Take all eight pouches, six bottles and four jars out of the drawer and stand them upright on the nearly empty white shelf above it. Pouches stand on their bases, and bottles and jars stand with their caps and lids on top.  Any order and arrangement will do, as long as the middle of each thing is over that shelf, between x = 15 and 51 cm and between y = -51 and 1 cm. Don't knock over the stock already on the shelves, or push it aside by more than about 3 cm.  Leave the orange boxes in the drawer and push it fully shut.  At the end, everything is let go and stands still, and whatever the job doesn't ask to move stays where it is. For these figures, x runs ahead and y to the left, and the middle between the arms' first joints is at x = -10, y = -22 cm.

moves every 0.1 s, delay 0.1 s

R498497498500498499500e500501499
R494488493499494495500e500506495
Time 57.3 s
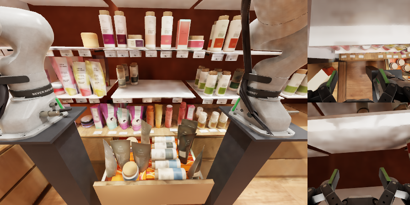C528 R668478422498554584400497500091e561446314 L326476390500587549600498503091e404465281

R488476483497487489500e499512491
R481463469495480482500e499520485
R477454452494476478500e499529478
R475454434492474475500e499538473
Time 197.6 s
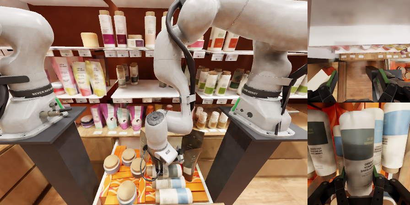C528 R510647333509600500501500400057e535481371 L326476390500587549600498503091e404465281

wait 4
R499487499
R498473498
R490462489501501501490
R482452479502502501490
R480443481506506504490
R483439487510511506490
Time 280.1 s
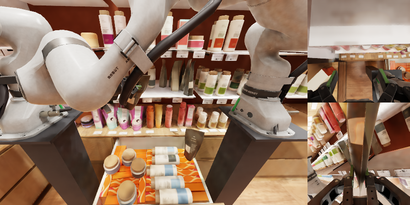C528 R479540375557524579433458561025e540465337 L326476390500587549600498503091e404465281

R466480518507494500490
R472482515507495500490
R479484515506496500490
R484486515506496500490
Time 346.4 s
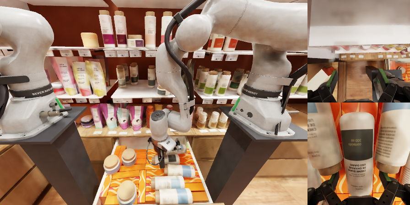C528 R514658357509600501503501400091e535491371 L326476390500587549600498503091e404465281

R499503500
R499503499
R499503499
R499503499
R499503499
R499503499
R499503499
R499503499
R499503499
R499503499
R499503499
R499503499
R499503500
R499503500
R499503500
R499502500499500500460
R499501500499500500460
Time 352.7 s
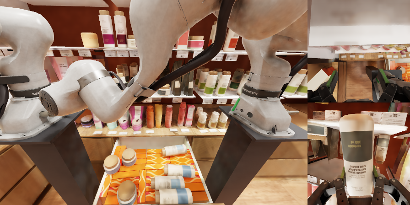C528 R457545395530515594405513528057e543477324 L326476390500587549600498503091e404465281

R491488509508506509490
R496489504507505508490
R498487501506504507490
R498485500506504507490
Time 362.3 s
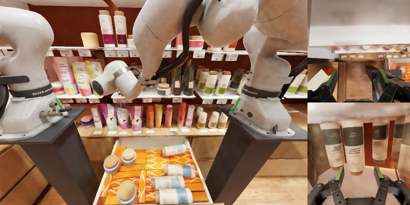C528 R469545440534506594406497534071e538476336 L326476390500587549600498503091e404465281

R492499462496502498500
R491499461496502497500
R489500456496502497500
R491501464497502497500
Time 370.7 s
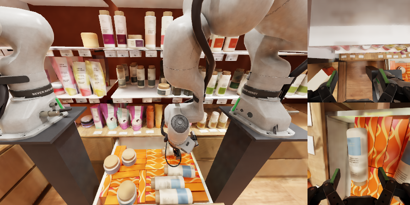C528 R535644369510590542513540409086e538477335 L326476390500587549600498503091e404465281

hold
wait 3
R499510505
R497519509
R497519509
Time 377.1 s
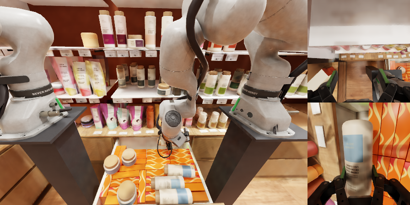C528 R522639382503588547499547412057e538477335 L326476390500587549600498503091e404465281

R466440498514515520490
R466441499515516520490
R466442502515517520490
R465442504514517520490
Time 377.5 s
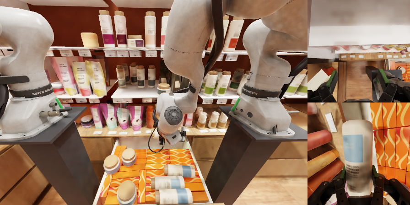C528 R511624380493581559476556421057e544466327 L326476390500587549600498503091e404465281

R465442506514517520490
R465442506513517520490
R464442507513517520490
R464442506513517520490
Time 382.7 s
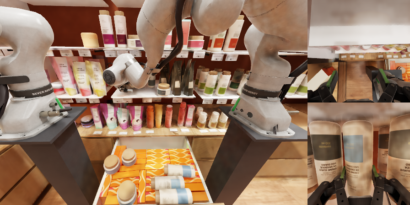C528 R462549460515518597401500515057e537469345 L326476390500587549600498503091e404465281

R485499502503497500490
R485499502503497500490
R487499502503497500490
R491499503503498500490
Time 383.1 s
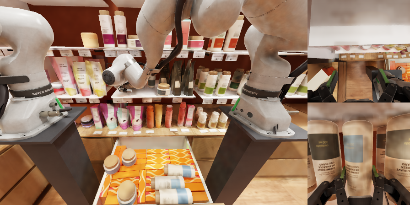C528 R460549460514517598401500514057e537471346 L326476390500587549600498503091e404465281

R494499502
R497499501
hold
hold
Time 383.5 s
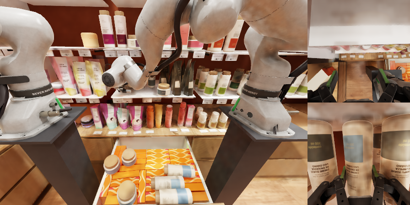C528 R458549461512515598401500512057e536473346 L326476390500587549600498503091e404465281

R502499499
R502499499
R502500499
R502500499
R502500499
R502500499
R502500499
R502500499
R502500499
R502500499
R502500499
R502500499
R502500499
R502500499
R502504498
R502509496
R502509496
R502507497
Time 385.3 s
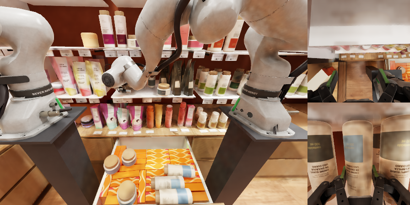C528 R458550460512515598401500512057e536473346 L326476390500587549600498503091e404465281

R502505499500500500514
R502505499500500500514
R502505499500500500514
R502505499500500499511
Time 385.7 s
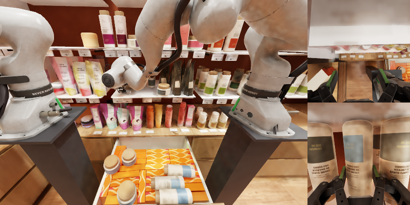C528 R458550460512515598401499512071e536473345 L326476390500587549600498503091e404465281

R501505499
R501504498
R500504498
R500503499
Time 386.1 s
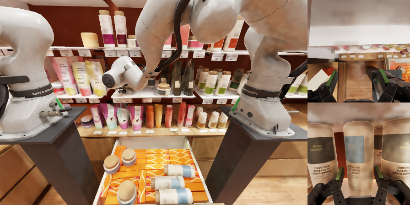C528 R459550460512516598401500512071e536474345 L326476390500587549600498503091e404465281

R500502500
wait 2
R498496486
R496491472
R496489468
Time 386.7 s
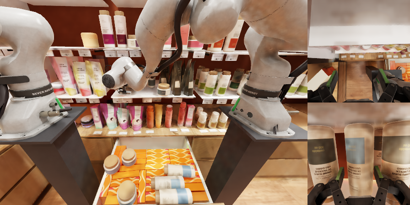C528 R458550458512515598401500512071e536473344 L326476390500587549600498503091e404465281

R496489459
R499491455
R501493454497502501500
R502496452496503501500
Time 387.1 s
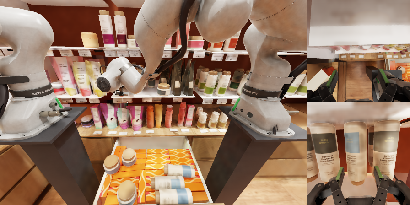C528 R455548446510512599400501510071e538473338 L326476390500587549600498503091e404465281

R502498451496503501500
R502499451496503501500
R503500462496503500500
R502500462496503500500
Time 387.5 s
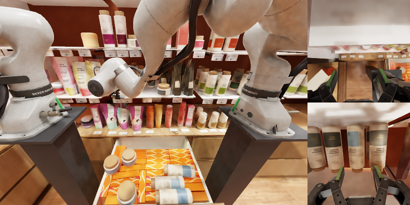C528 R454547431510512599400500510071e540471332 L326476390500587549600498503091e404465281

R501500461496503500500
R499500456496503500500
R499499463496503500500
R498501461496502499520
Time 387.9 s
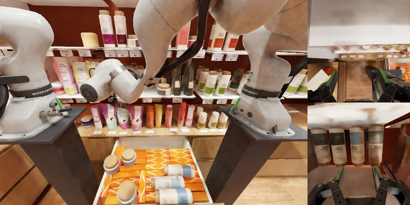C528 R453547420510512599401499510071e542471328 L326476390500587549600498503091e404465281

R499503459495501498520
R499504455494501498520
R500503463494501498508
R504509463492498495500
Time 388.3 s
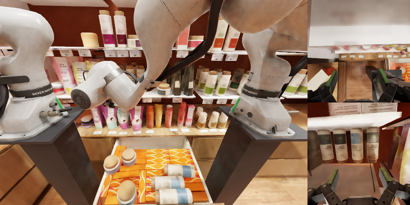C528 R452548408508513599400500508091e544470324 L326476390500587549600498503091e404465281

R508516464489496491500
R512520466487495490500
R517526466484491488500
R520529467482488486500
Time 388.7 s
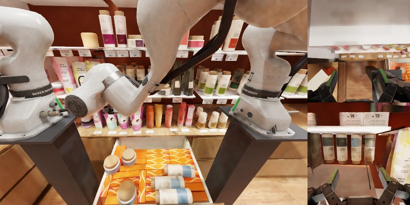C528 R453554398503520598400508502091e546468321 L326476390500587549600498503091e404465281

R519521477485490488500
R520521477485489487500
R520522476484488486500
R515518480487489489500
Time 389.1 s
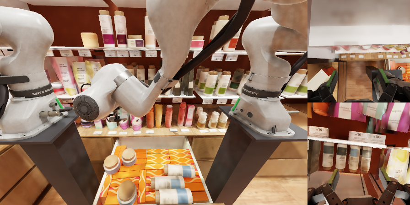C528 R458562390496533594402519490091e549461319 L326476390500587549600498503091e404465281

R517520478486488488500
R518522475485487487500e509469511
R515519478487489489500
R517521476486489489500
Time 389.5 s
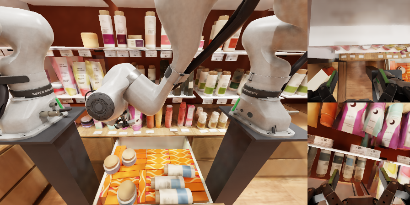C528 R462570383490544589407527476091e551455320 L326476390500587549600498503091e404465281

R517523474485488488500
R514520478487489489500
R515522477486488488500
R515523476486487488500
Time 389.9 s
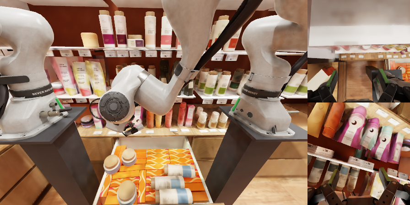C528 R467578376486554583413533463091e553452321 L326476390500587549600498503091e404465281

R513521478487489489500
R515522476486489489500
R515524474486488488500
R514521476487488489500
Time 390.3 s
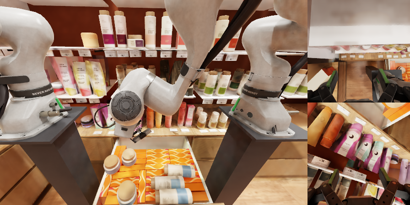C528 R471587369483565574422537450091e552450323 L326476390500587549600498503091e404465281

R515523475487488489500
R515524474486488489500
R514523474487488490500
R514524474487488490500
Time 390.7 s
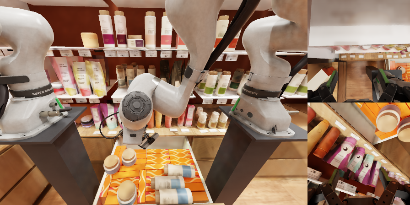C528 R476596361483575564432538437091e551450325 L326476390500587549600498503091e404465281

R514526473487488489500
R514527473487488489500
R513530473487488490500
R513533473488489490500
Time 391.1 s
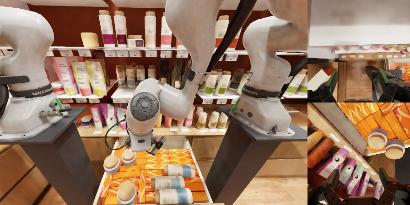C528 R482604352484584552444536426091e549451328 L326476390500587549600498503091e404465281

R513536473488489490500
R507529481491492493500
R506530480491492493500
R505532478490491493500
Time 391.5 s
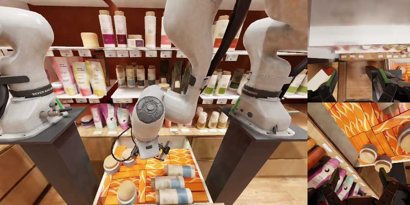C528 R488612345488589543454534418091e547454330 L326476390500587549600498503091e404465281

R505537473489490492500
R502532478491492493500
R501535478490492493500
R501537476489491492500
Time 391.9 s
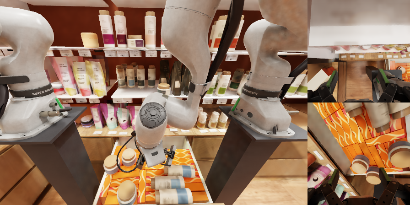C528 R492621338492593535465531412091e544459333 L326476390500587549600498503091e404465281

R503540474487490492500
R503543474486489490500
R502543476485489489500
R499537481486491490500
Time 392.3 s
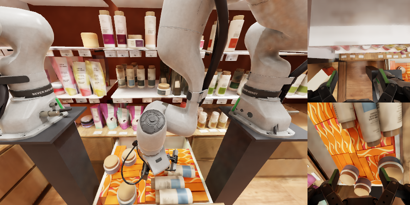C528 R497630331498597525479524405091e540465339 L326476390500587549600498503091e404465281

R495533484486492491500
R493529488487492492500
R493525490488493492500
R494521491490495493500
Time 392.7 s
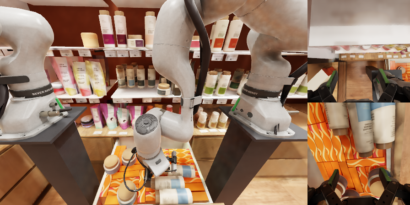C528 R498638327505599513491514401091e536473349 L326476390500587549600498503091e404465281

R494519493492496493500
R493517495493496494500
R493516495493496494500
R493515496492496494500
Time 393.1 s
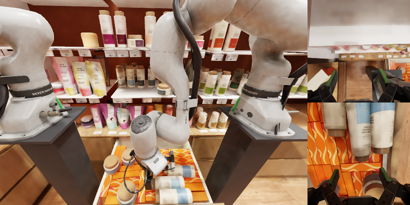C528 R498642326510599508498508400091e534478356 L326476390500587549600498503091e404465281

R494515496492496494500
R494514497493497494500
R493511498495499496500
R493508498496501497500
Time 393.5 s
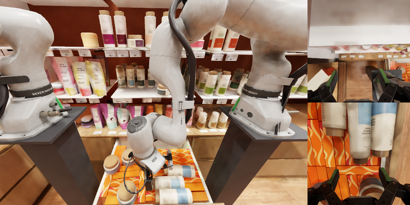C528 R498645326514599503504503400091e534482361 L326476390500587549600498503091e404465281

R493506498497502498500
R494504497498502498500
R494503498498502498500
R495503499
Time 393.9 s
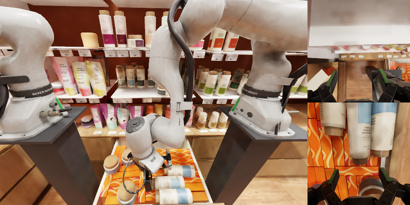C528 R498645325515599502504502400091e534484362 L326476390500587549600498503091e404465281

R496503500
R499503501
hold
hold
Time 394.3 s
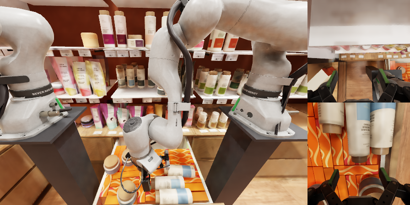C528 R497646326516599501502500400091e534485363 L326476390500587549600498503091e404465281

hold
R500498499
R500498499
hold
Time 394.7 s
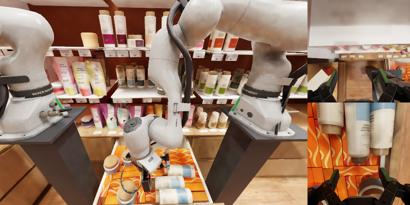C528 R497646325516599500502500400091e534486364 L326476390500587549600498503091e404465281

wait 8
R500499502
R499499502
R499499502
R500511502
R500523502
R500527501
R499530498
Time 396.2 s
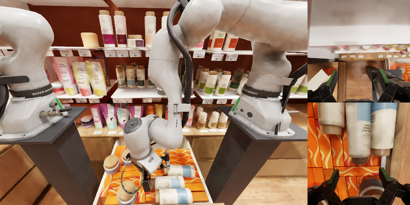C528 R497648326517599502503501400091e534487363 L326476390500587549600498503091e404465281

R499531496
R498529496
R498528497
R498527497
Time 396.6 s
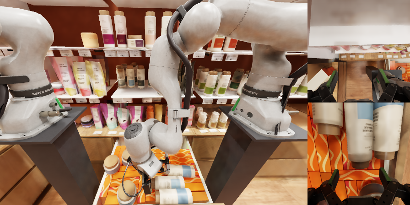C528 R497654326517599502502502400091e534492362 L326476390500587549600498503091e404465281

R498522497
R498518497
R508514497
R517511498
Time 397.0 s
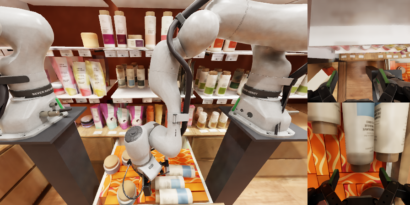C528 R497657326517599502502502400091e534495361 L326476390500587549600498503091e404465281

R526510498
R532508498
R527506498
R526502499
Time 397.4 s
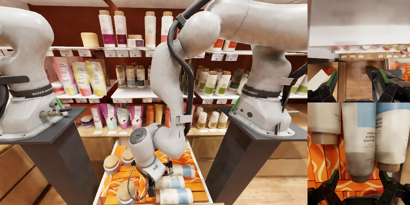C528 R503659326517599501503501400091e534495360 L326476390500587549600498503091e404465281

R525500500
R525498500
R521497501
R520496501
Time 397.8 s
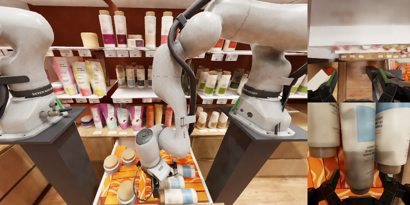C528 R508660325517599501502500400091e534495359 L326476390500587549600498503091e404465281

R518495501e499490493
R518495500e500490493
R519496500
R520496500
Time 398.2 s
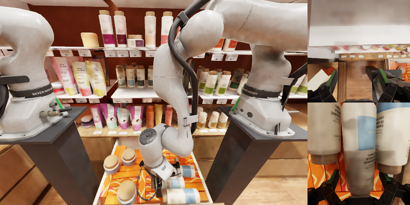C528 R510660326516599501503500400091e534494357 L326476390500587549600498503091e404465281

R520496500
R517495500
R514495500
R511495499
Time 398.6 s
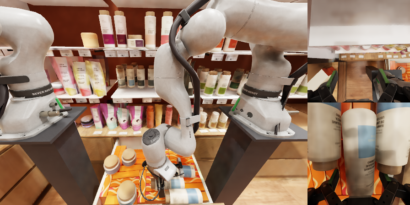C528 R513660326516599501503501400091e534493356 L326476390500587549600498503091e404465281

R510495499
R510496499
R509496499
R506497500
